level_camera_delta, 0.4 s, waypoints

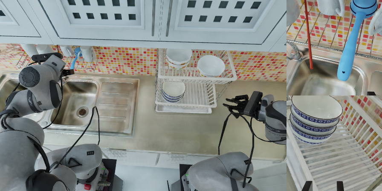R 455 829 457, -57 55 61, 54 -31 78, 29. L -453 706 579, -16 74 66, 98 4 19, 88. Camera 1105, -1 85 52, 100 2 0

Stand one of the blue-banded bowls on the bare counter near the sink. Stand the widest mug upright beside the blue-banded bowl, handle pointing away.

R339552543536459508499 L421506577525478505500
